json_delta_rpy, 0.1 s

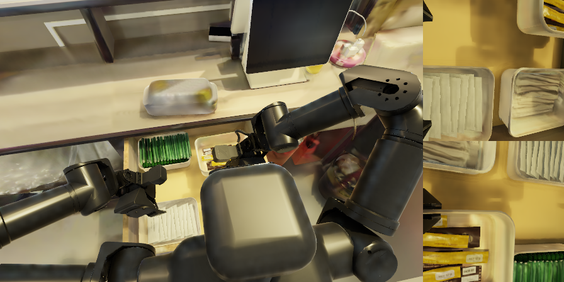R 329 -55 -57, 8 38 -92, 99 4 10, 4. L 262 195 -75, -7 -52 -85, -100 0 8, 105. Camera 5 69 745, 49 -9 -87, -17 -98 0

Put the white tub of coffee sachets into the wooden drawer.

{"right": {"position": {"x": 0.4, "y": -0.2, "z": -3.0}, "rotation": {"roll": -0.3, "pitch": -0.2, "yaw": -0.4}, "grip": 0.00}}
